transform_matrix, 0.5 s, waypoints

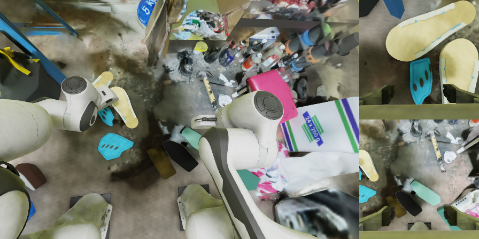R 332 -253 310, 2 0 -100, -2 -100 0, 78. L 459 220 72, 0 0 -100, 55 -84 0, 78. Camera 235 -3 851, 22 -21 -95, -4 -98 21
right matrix: 1.000 -0.024 0.018 0.332 -0.024 -1.000 -0.001 -0.253 0.018 0.001 -1.000 0.310; gripper: 0.078
left matrix: 0.835 0.550 0.001 0.459 0.550 -0.835 0.004 0.220 0.003 -0.003 -1.000 0.072; gripper: 0.078

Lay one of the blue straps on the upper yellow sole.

left matrix: 0.836 0.549 0.002 0.461 0.549 -0.836 0.005 0.219 0.004 -0.003 -1.000 0.017; gripper: 0.068
